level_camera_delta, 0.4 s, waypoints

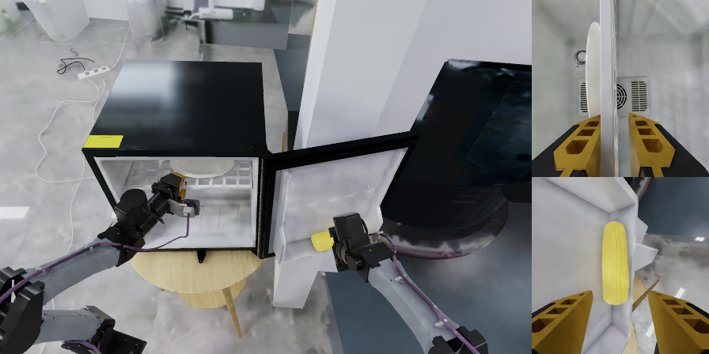R 265 817 470, 8 79 60, 25 57 -78, 66. L -199 700 597, 45 3 89, 0 100 -3, 21. Camera 991, 4 75 66, 100 -6 0

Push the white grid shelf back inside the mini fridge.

R500500500500500500499 L499491491502499499501
